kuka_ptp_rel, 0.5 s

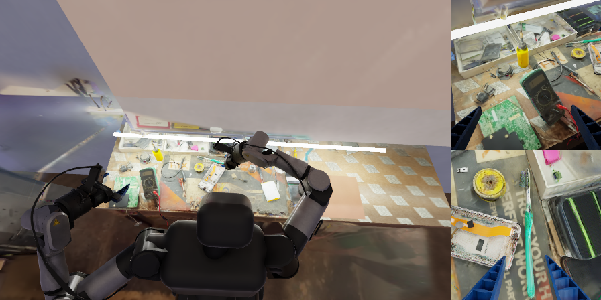R joints -87 -56 66 -97 84 -62 73, 441 -9 44, 17 47 -86, 97 -22 7, 46. L joints 45 59 89 -123 -56 -80 -68, 245 409 226, 74 -31 -60, -39 -92 0, 101. Camera -83 -42 1116, 48 3 -88, 5 -100 0

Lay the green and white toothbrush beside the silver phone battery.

R: PTP_REL {A1 1.92, A2 0.53, A3 0.80, A4 0.78, A5 1.27, A6 1.77, A7 -1.38}
R: GRIP(24.1)
